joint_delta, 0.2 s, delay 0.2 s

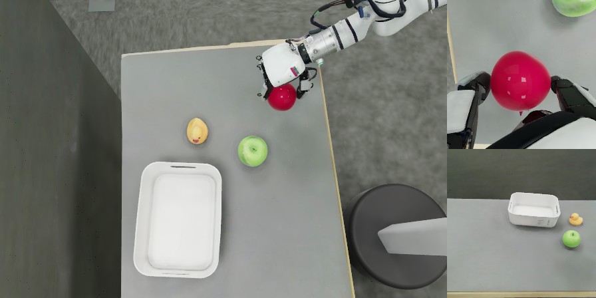R joints -89 -37 -29 109 3 7 73, 306 -160 103, -1 14 -99, 100 -1 -1, 73, tips 26 21 157, 23 119 166, 3 66 88, -17 69 81, -37 69 77. Camera 495 216 961, -2 -27 -96, -100 9 0

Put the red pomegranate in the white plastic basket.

R461508543517510489511456
